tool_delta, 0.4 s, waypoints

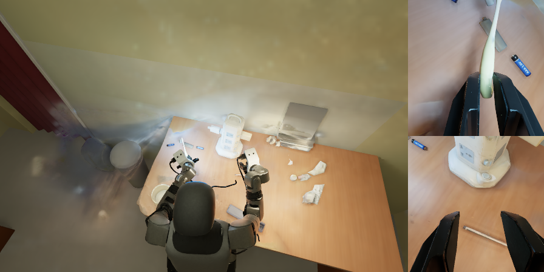R 189 922 468, -25 68 69, 94 1 33, 38. L -90 1013 544, -10 60 80, 80 -42 42, 11. Camera 1074, 0 83 56, 100 0 0

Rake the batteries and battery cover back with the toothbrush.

R500500500500500500501 L533481525507499474489
